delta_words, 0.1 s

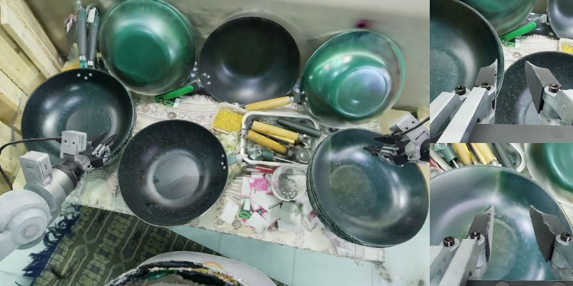R 395 695 296, -28 85 45, 77 -8 64, 35. L -275 711 326, 27 54 80, 96 -12 -25, 27. Camera 939, 0 92 39, 100 0 0

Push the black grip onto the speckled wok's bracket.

R left 41 down 22 away 52 tipnear 10 ccw 13 tipright 9 close 1 L right 5 down 42 near 22 tipnear 1 ccw 6 tipright 5 close 1
